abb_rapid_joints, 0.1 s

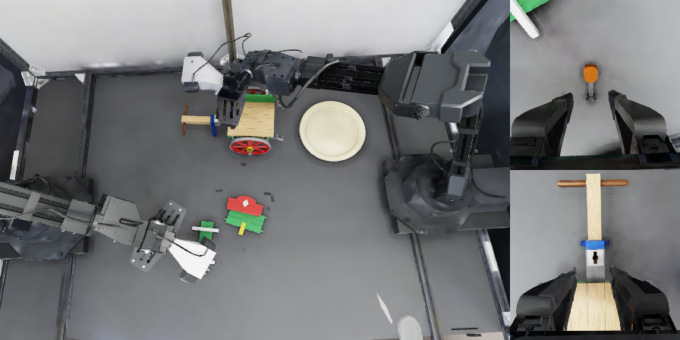R joints -26 27 -6 9 48 -25, 222 33 103, 6 38 -92, 99 -11 1, 32. L joints -17 9 32 5 63 15, -60 191 49, 14 21 -97, -84 55 0, 37. Camera -162 -30 810, 31 -1 -95, -6 -100 -1
T_ROB_R: MoveAbsJ [-26.4,27.1,-6.4,9.2,48.3,-25.3], vmax, fine, tool0;
T_ROB_R: g_MoveTo 32.2;
T_ROB_L: MoveAbsJ [-16.7,8.6,32.0,5.1,63.4,14.6], vmax, fine, tool0;
T_ROB_L: g_MoveTo 36.6;

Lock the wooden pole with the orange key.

T_ROB_R: g_MoveTo 33.3;
T_ROB_L: MoveAbsJ [-16.7,9.2,31.7,4.8,63.4,14.1], vmax, fine, tool0;
T_ROB_L: g_MoveTo 37.5;
